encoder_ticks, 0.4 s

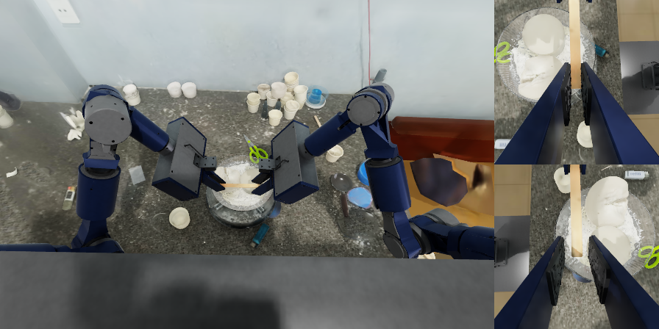R joints -63 94 66 -108 38 115 -44, 394 -32 191, 1 49 -87, 100 0 0, 23. L joints -106 -109 129 -121 -22 123 33, 395 69 192, 0 -50 -87, -100 0 0, 8. Torso joints 499. Base. Head 0 57. Camera 120 2 713, 54 -1 -84, 1 -100 2
1332,3112,2804,820,2484,3355,1550,23,839,809,3511,675,1798,3443,2424,8,499,0,0,2048,2048,2700

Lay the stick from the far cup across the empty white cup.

1332,3101,2818,806,2498,3370,1550,24,839,813,3505,671,1794,3444,2424,0,499,0,0,2048,2048,2699
